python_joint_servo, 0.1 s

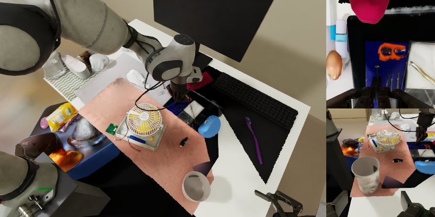R joints 52 -65 -94 -151 -19 123 -97, 350 -327 175, 7 82 -57, 100 -9 0, 88. L joints -7 43 -15 -98 12 138 -20, 624 74 16, -3 -4 -100, -10 -99 4, 4. Camera 208 -137 715, 42 30 -86, 58 -81 0
right.servo_j([0.904, -1.135, -1.647, -2.630, -0.336, 2.143, -1.696])
right.gripper.move(0.088)
left.servo_j([-0.114, 0.753, -0.260, -1.711, 0.202, 2.409, -0.355])
left.gripper.move(0.004)

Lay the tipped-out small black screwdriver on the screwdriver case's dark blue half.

left.servo_j([-0.142, 0.762, -0.232, -1.693, 0.239, 2.407, -0.372])
left.gripper.move(0.002)
